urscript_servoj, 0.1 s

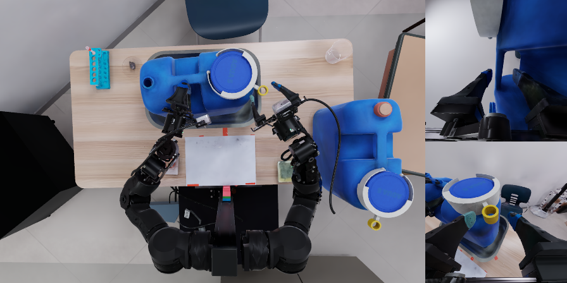R joints 36 26 -9 107 44 7 -59, 423 -106 413, 84 48 -24, 49 -87 0, 63. L joints -39 -38 34 103 35 -25 22, 452 108 396, 95 -29 -7, -8 0 -100, 39. Camera 304 0 1214, -2 5 -100, -3 -100 -4
servoj([0.6280, 0.4554, -0.1543, 1.8653, 0.7635, 0.1299, -1.0284]) # right
rq_move(85) # right
servoj([-0.6724, -0.6631, 0.5998, 1.7953, 0.6022, -0.4423, 0.3891]) # left
rq_move(149) # left

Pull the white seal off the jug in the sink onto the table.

rq_move(193) # right
servoj([-0.6727, -0.6648, 0.5983, 1.7951, 0.5943, -0.4353, 0.3895]) # left
rq_move(255) # left
